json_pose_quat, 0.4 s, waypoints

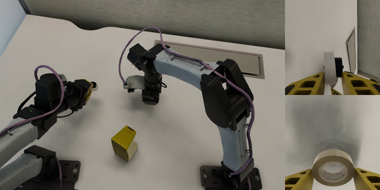R 290 -33 43, 2 1 -100, 100 -6 2, 48. L 271 193 113, 72 -44 -54, 46 -28 84, 20. Camera -113 -14 792, 47 2 -88, 4 -100 0
{"right": {"position": [0.290, -0.033, 0.043], "rotation": [0.003, 0.728, 0.686, 0.009], "gripper": 0.048}, "left": {"position": [0.271, 0.193, 0.113], "rotation": [0.422, 0.764, 0.430, 0.232], "gripper": 0.020}}

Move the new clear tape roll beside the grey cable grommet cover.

{"right": {"position": [0.335, -0.051, 0.048], "rotation": [0.000, 0.600, 0.800, 0.001], "gripper": 0.042}, "left": {"position": [0.271, 0.194, 0.113], "rotation": [0.420, 0.768, 0.424, 0.232], "gripper": 0.016}}
